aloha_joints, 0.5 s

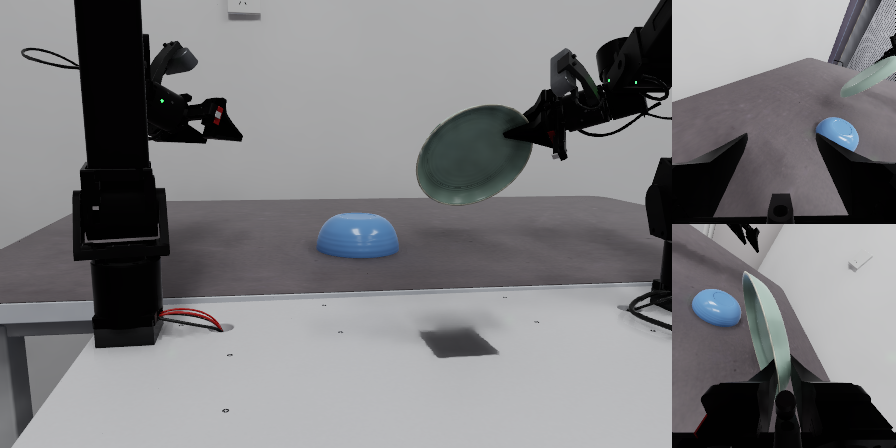R joints -15 67 36 -2 -58 -73, 322 -240 189, 65 70 -30, 67 -34 66, 12. L joints 11 86 52 -10 54 34, 382 240 175, 58 -70 -41, -75 -66 6, 92. Camera -495 183 196, 97 -15 -19, -16 -99 1
[0.193, 1.506, 0.913, -0.171, 0.943, 0.591, 0.99, -0.258, 1.170, 0.623, -0.029, -1.010, -1.280, 0.13]

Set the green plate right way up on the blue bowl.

[0.201, 1.481, 0.931, -0.159, 0.957, 0.605, 1.00, -0.116, 1.146, 0.654, -0.036, -0.867, -0.805, 0.01]
